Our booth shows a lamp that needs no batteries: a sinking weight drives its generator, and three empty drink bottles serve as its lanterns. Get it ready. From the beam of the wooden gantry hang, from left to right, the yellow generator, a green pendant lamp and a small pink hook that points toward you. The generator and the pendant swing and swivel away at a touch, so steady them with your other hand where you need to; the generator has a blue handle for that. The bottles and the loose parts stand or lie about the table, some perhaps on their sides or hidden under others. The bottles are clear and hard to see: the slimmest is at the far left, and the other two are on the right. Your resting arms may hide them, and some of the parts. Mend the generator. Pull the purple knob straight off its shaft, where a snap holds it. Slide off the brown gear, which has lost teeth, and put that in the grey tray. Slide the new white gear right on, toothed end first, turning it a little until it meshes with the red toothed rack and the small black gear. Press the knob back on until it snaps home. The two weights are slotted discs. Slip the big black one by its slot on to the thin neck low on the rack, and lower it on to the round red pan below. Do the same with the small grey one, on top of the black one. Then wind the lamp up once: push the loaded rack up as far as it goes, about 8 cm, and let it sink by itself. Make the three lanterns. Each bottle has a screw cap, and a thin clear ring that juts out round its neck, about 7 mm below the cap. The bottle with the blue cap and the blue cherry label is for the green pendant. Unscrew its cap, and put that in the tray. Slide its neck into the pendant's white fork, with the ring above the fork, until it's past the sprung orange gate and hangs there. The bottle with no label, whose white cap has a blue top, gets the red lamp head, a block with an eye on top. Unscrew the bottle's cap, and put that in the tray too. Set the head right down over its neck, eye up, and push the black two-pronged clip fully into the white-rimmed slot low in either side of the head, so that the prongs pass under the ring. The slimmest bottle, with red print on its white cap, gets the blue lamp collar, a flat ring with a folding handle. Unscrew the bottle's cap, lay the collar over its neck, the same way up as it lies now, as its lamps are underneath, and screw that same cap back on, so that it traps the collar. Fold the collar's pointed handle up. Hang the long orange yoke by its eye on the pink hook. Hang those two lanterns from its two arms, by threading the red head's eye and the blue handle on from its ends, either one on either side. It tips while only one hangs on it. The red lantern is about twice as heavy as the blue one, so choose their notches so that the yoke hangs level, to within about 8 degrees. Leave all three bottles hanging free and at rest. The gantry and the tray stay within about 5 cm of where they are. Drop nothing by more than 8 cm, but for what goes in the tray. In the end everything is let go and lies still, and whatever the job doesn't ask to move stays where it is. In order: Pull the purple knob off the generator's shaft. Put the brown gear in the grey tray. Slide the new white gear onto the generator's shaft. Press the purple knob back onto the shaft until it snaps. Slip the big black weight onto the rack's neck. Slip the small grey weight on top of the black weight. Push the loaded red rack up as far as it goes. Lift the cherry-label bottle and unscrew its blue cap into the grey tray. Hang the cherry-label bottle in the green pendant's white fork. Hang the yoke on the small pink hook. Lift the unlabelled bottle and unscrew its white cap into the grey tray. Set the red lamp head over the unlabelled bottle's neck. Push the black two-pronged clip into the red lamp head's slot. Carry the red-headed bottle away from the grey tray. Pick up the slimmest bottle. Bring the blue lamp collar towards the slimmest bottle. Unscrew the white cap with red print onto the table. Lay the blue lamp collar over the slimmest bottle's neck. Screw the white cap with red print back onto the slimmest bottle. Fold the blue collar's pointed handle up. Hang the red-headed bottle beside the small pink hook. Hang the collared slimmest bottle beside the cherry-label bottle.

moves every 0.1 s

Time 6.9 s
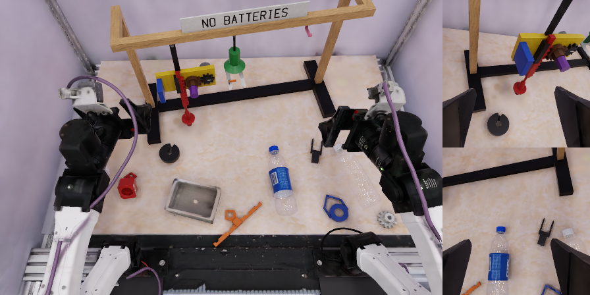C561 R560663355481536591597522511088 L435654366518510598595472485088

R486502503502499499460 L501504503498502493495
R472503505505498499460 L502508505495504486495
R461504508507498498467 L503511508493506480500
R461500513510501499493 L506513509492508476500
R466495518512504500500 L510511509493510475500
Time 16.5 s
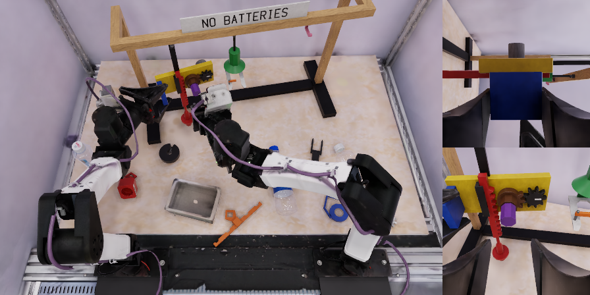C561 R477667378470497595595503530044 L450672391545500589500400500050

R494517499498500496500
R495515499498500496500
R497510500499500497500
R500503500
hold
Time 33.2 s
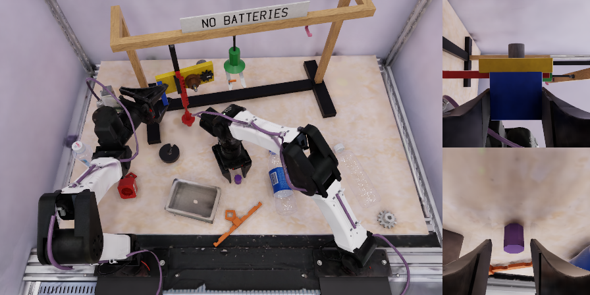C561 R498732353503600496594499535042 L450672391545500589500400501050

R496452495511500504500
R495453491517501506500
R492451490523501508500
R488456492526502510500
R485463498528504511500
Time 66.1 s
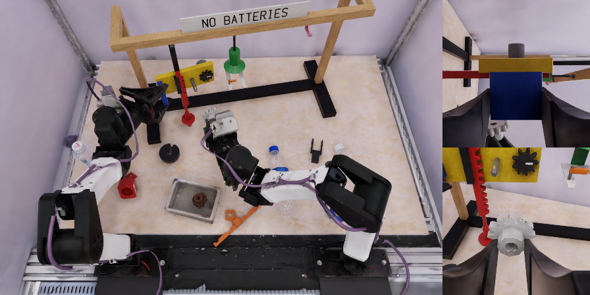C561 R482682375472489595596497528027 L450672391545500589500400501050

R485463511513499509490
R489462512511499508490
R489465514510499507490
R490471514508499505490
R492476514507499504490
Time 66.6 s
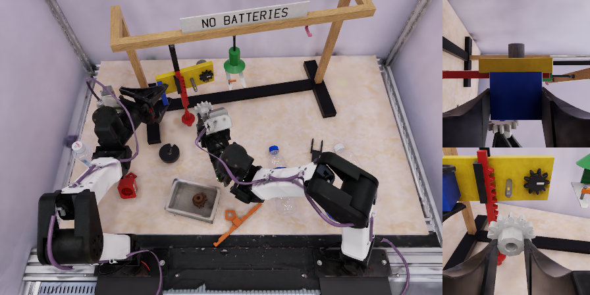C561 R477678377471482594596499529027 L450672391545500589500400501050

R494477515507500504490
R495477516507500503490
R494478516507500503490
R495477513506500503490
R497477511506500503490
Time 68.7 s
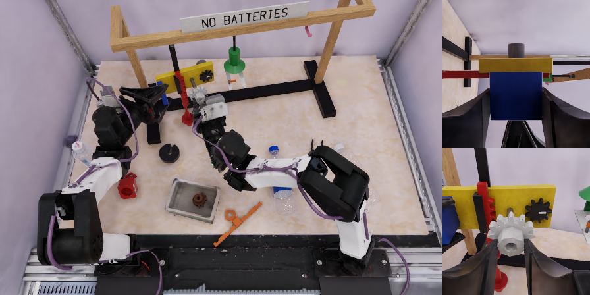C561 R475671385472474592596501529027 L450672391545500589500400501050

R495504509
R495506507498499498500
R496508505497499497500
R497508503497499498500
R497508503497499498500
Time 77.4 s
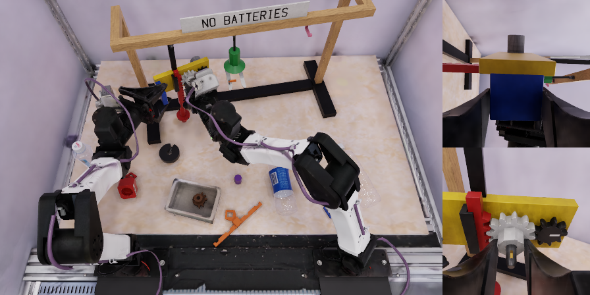C561 R467673401457482589590495542028 L449672391544499590501400499051

R501496501501501500516
R502496501501501501512
R504495502
R505495502
R505495502
R504495501
R504496501
R504496501
R504496501
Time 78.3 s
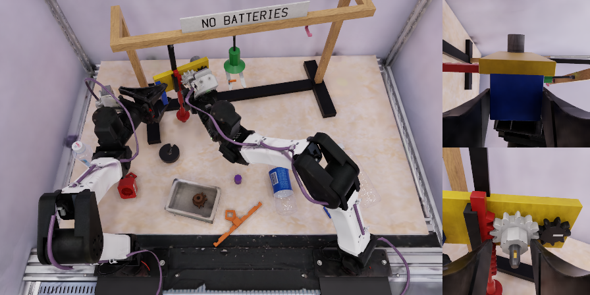C561 R466673401456483588590495543042 L449672391544499590501400499051

R503496501
R503496501
R503495501
R503495501
R510497488
R517499474
R520500468
R522501458496501499500 L498500502
R520494454494500499500 L495500504503497504490
R515493453493498499500 L494499504504496504490
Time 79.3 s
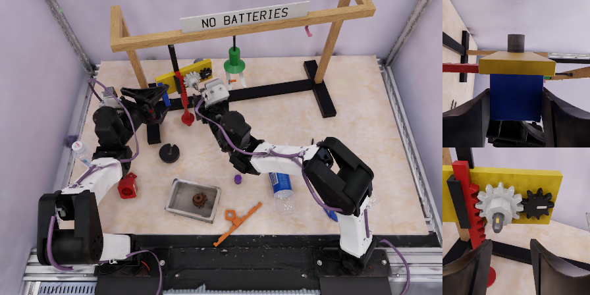C561 R476676394461487591592494539042 L451672390547501588496400503051

R511503456487498496500 L495499504504497504490
R510519462481498493500 L495499504504497504490
R511536465475499489500 L495499504503497504490
R512543464472498487500 L497499503503498503490
R513546463470498486500 L498500502
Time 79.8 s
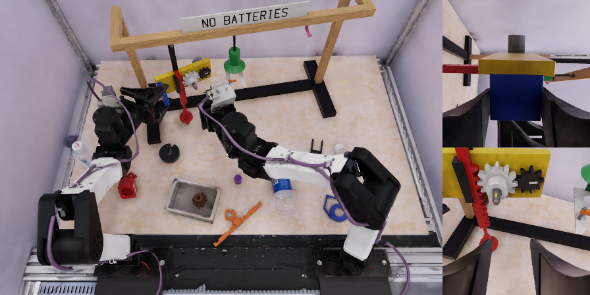C561 R480677386462503592592497538042 L450672391545500589499400501051

R513545462470498486500
R513541462470499487500
R512534462471499489500
R513530461471499490500
R514529459471498490500
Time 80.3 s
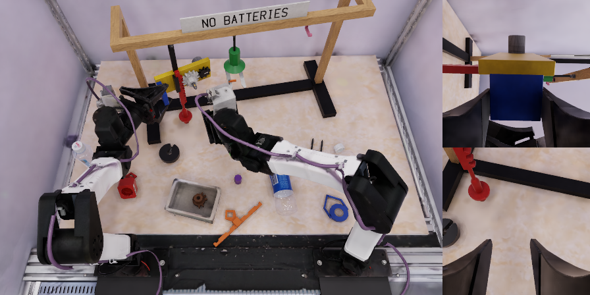C561 R485690379467538587593497537042 L450672391545500590501400500051

R515529458471498490500
R516530458471498489500
R517532458470498489500
R517535458469498488500
R518541459468499487500
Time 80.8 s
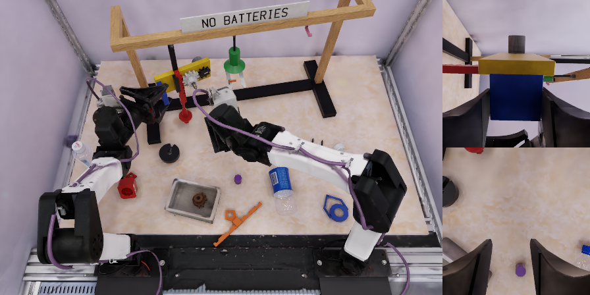C561 R489696369471563572593500537042 L450672391545500590501400499051

R520545460468500486500
R522544458467500486500
R522540458468500486500
R517528464475499490500
R516525465477499491500
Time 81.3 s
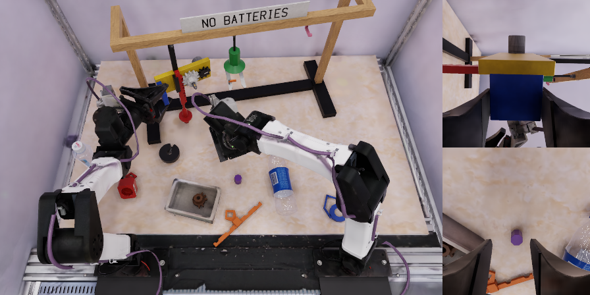C561 R495708361483587547594499535042 L450672391545500590501400499051

R516522466479499491500
R514520468479499492500
R512517473483499493500
R511516473484499493500
R510513474486499494500
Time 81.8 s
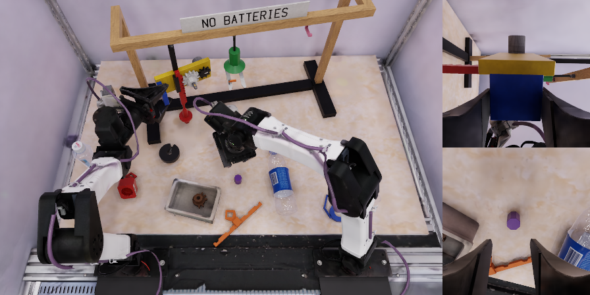C561 R498713357488593534594499535042 L450672391545500589500400500051

R509511475487499494500
R510512476487499494500
R511512477487499494500
R510512477487500494500
R510510478488500494500
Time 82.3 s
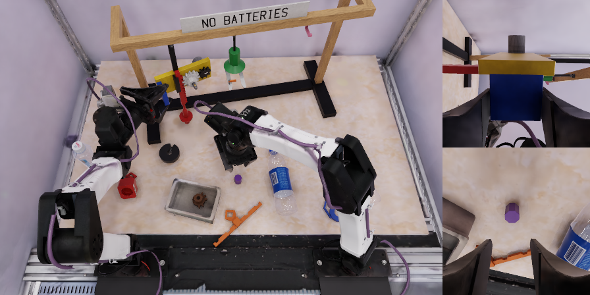C561 R499716354492597524594499534042 L450672391545500589500400500051

R508507479490499495500
R507505481492499496500
R506503482493499497500
R506503483494499497500
R506503484494499497500
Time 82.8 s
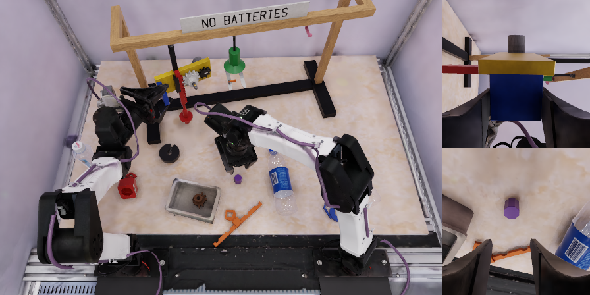C561 R500717352493598520594499534042 L450672391545500589500400500051

R505503485495499497500
R504502488496499498500
R503502492497499498500
R502502495
R501502497
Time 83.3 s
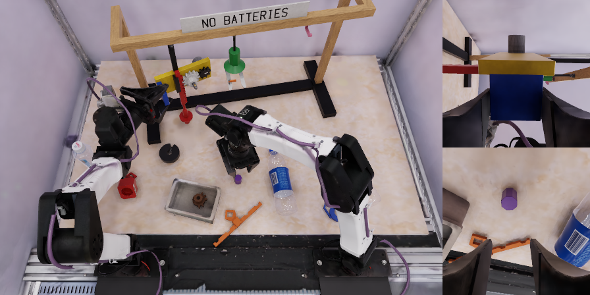C561 R501717350495599516594499534042 L450672391545500589500400500051

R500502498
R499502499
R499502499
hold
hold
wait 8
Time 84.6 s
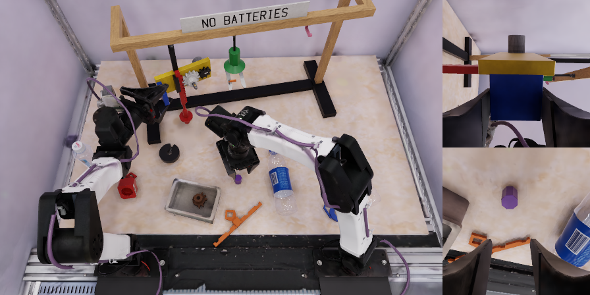C561 R501717349496599516594499535042 L450672391545500589500400500051

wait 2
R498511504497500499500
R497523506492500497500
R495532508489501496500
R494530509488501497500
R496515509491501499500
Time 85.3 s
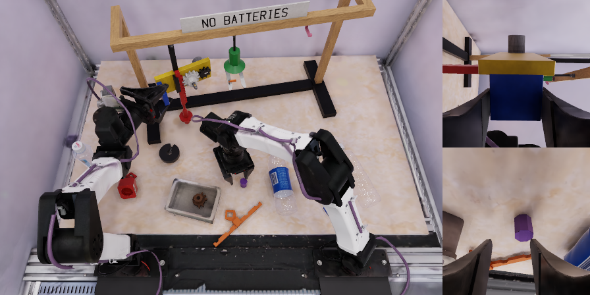C561 R500729349501600507594496535042 L450672391545500589500400500051

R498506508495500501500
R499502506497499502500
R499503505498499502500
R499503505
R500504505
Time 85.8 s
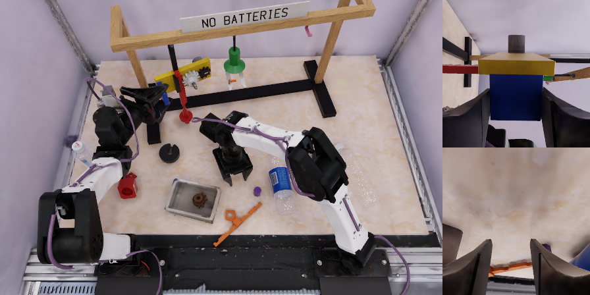C561 R499733350502600502594497535042 L450672391545500589500400500051

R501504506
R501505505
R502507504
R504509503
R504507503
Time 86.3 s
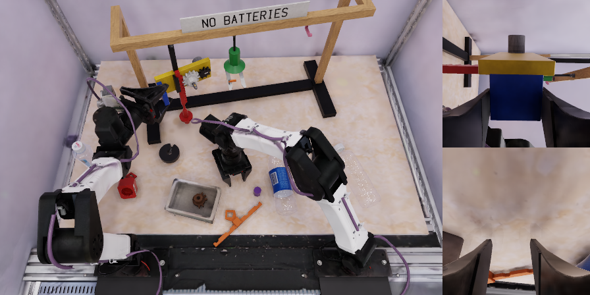C561 R498736350502600502594498535042 L450672391545500589500400500051

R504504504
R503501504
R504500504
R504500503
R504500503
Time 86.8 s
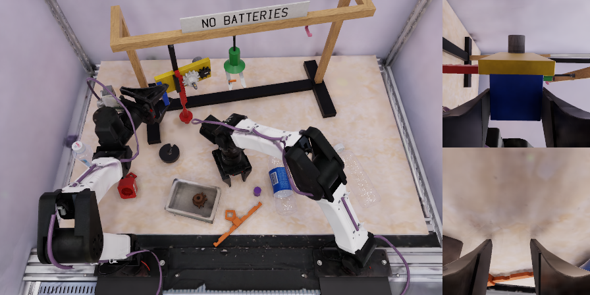C561 R498736351501600502594498535042 L450672391545500589500400500051

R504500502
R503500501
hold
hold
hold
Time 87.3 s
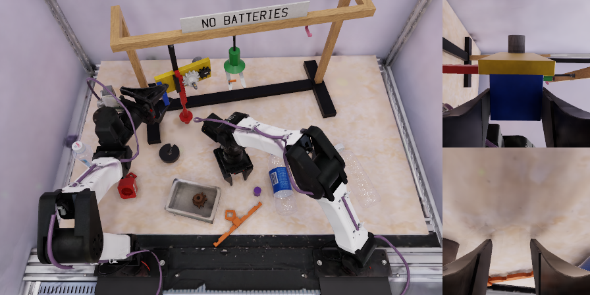C561 R499737352501600502594499535042 L450672391545500589500400500051

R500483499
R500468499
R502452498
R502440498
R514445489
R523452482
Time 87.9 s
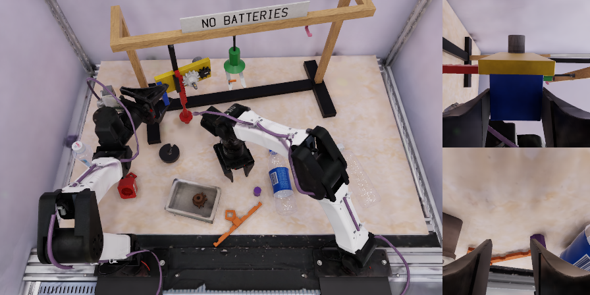C561 R501727350502600500594498535042 L450672391545500589500400500051

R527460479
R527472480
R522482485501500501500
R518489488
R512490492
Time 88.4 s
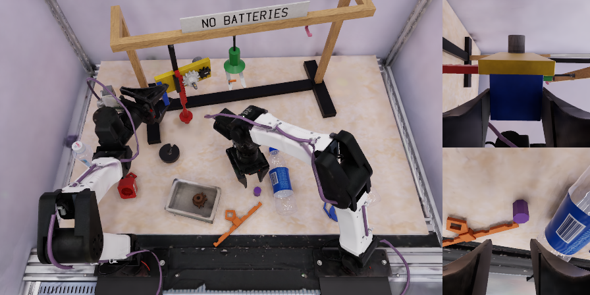C561 R511721343504600498594497535042 L450672391545500589500400500051

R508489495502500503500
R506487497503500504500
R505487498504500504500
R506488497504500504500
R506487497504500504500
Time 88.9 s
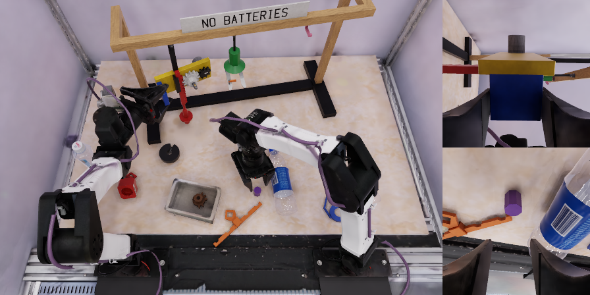C561 R514721340505600498593497536042 L450672391545500589500400500051

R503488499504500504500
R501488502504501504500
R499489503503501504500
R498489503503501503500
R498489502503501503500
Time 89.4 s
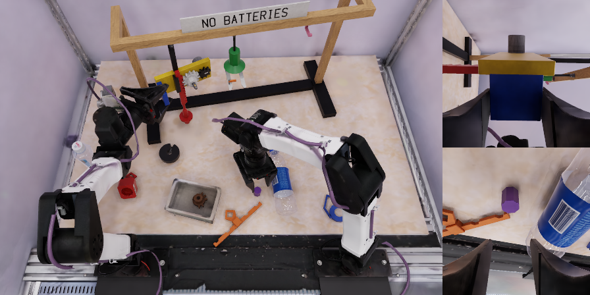C561 R515721339504600498594497535042 L450672391545500589500400500051

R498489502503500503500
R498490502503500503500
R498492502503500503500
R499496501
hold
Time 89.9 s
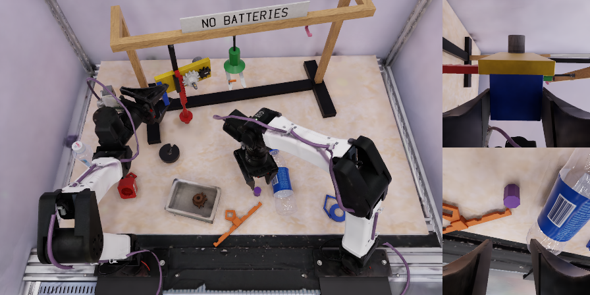C561 R515717340501600501594499535042 L450672391545500589500400500051

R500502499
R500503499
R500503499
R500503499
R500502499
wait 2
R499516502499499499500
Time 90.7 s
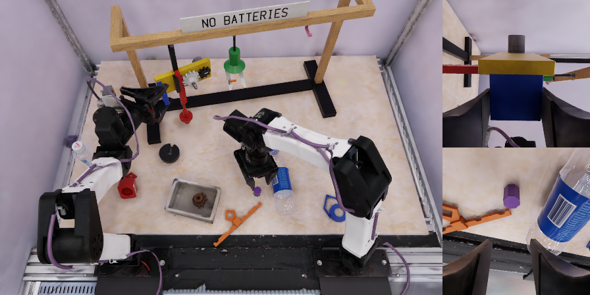C561 R515718340501600501594499535042 L450672391545500589500400500051

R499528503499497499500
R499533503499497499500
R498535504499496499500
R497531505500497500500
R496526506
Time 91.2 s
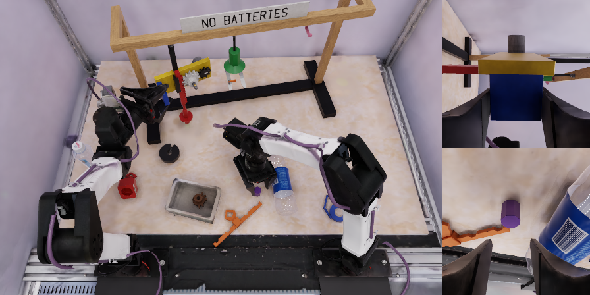C561 R515726340502600500593498537042 L450672391545500589500400500051

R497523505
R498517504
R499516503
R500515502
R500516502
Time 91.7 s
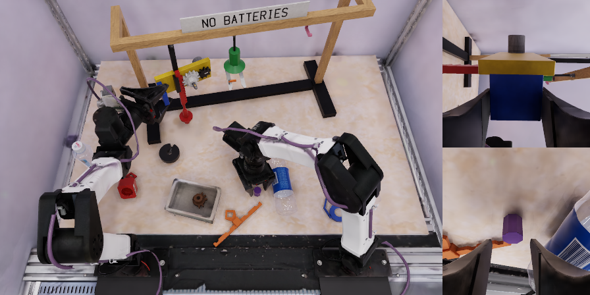C561 R514732340500600501592499538042 L450672391545500589500400500051

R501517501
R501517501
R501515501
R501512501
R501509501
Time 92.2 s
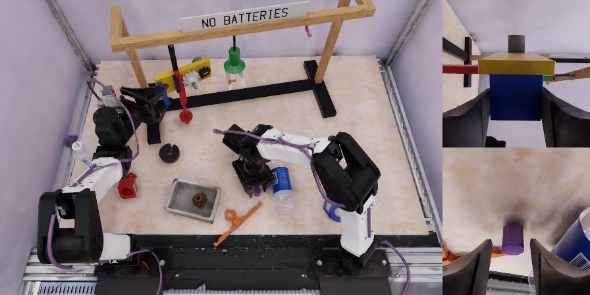C561 R514735341500600501592499538042 L450672391545500589500400500051

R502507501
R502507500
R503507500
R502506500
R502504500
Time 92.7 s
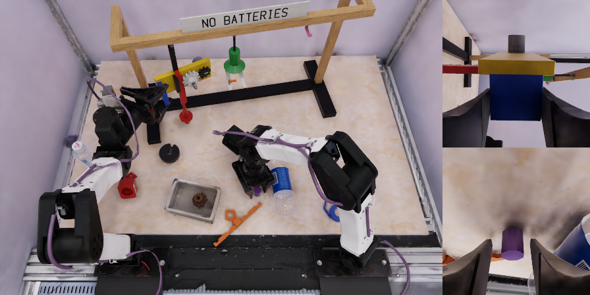C561 R514736341501600500592499539042 L450672391545500589500400500051

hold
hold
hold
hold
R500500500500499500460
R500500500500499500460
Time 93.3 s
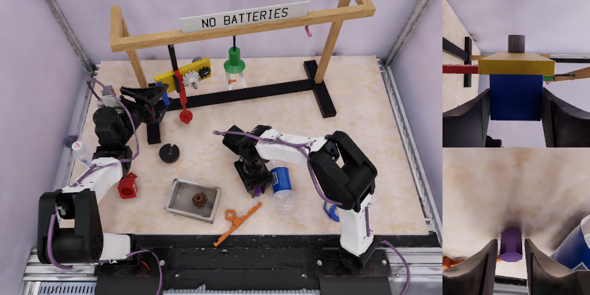C561 R514737341501600500592499539025 L450672391545500589500400500051

R500500500500499500472
R500500500500500500480
R500500500500500500480
R500500500500500500480
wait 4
R499480501501500500490
R498459502502500501490
R490445510510500505490
R483435517517500509490
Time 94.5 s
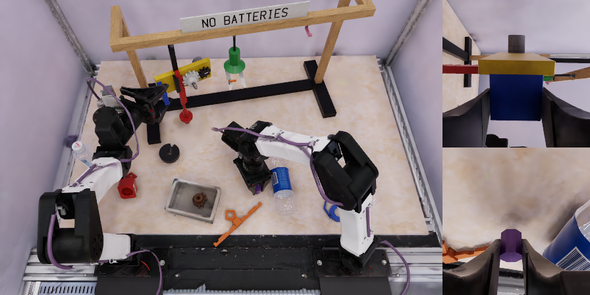C561 R514733341502600500592498539021 L450672391545500589500400500051

R479437522524500512490
R477444524527501512490
R475453525528501512490
R472457529529502513490
R471457531530503514490
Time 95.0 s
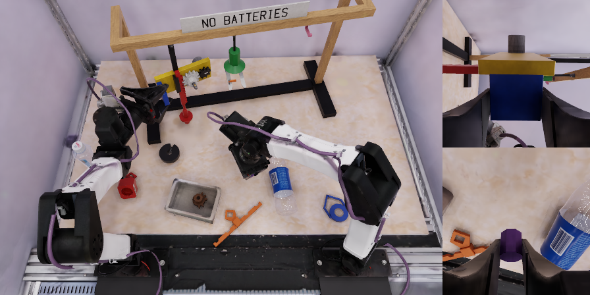C561 R507716349488595527591499542021 L450672391545500589500400500051

R472456532531503515490
R472456531532503516490
R472454531532503516490
R471452532532503517490
R470449533533503517490
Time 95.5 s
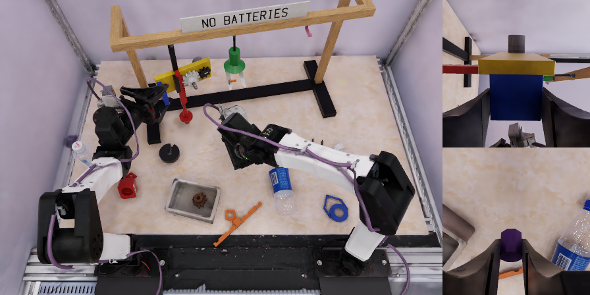C561 R499707357477581554591499541022 L450672391545500589500400500051

R471448533533502517490
R471446532534502518490
R470443532534502518490
R471440532535502519490
R470436531535502520490
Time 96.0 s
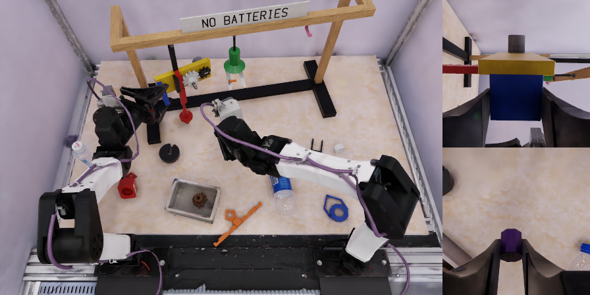C561 R491699367467557575591498542022 L450672391545500589500400500051

R472435530535502520490
R472433529535502521490
R472432528535502521490
R472436527534502521490
R472441525533502519490
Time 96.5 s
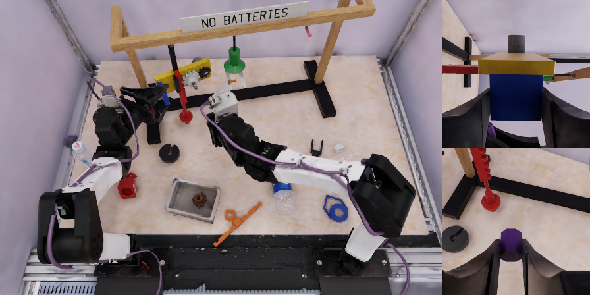C561 R482685377460523589591498542022 L450672391545500589500400500051

R477452521526502516490
R483458517519501513490
R488462513514501511490
R490463512511501510490
R489463511509501510490
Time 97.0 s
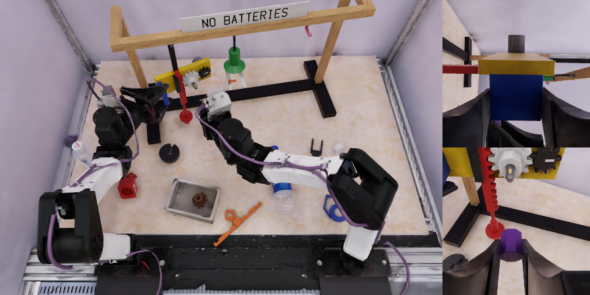C561 R477682383459507591591496542022 L450672391545500589500400500051

R490464511508501510490
R491466512508501510490
R492468512507501509490
R493470510507500509490
R495471507506500508490
